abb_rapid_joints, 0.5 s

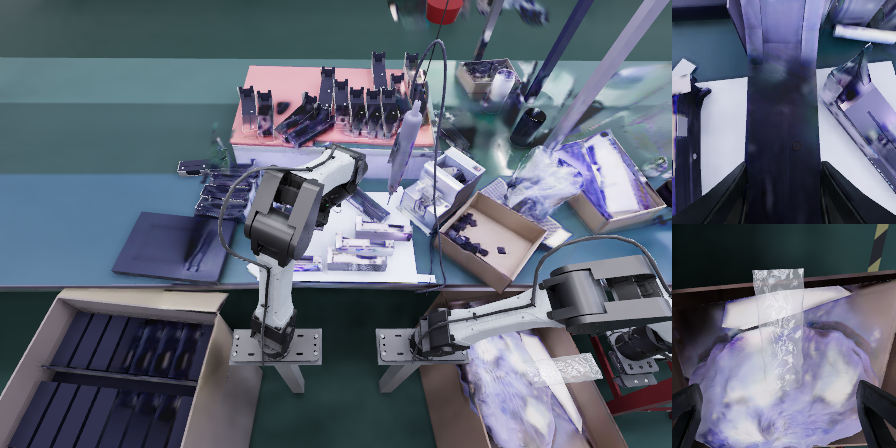R joints -94 125 89 -48 -1 -8, -24 -604 9, 1 -12 -99, -100 -8 0, 98. L joints -27 108 78 -72 -35 -110, 312 120 100, 11 58 -81, 98 -17 1, 44. Camera -197 44 843, 54 -2 -84, -1 -100 1
T_ROB_R: MoveAbsJ [-93.8,124.9,89.4,-47.6,-1.0,-8.1], vmax, fine, tool0;
T_ROB_R: g_MoveTo 97.5;
T_ROB_L: MoveAbsJ [-27.0,107.9,78.1,-71.8,-34.7,-110.5], vmax, fine, tool0;
T_ROB_L: g_MoveTo 44.1;

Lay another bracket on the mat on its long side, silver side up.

T_ROB_R: g_MoveTo 97.9;
T_ROB_L: MoveAbsJ [-28.8,111.1,70.1,-63.0,-37.2,-113.7], vmax, fine, tool0;
T_ROB_L: g_MoveTo 30.0;
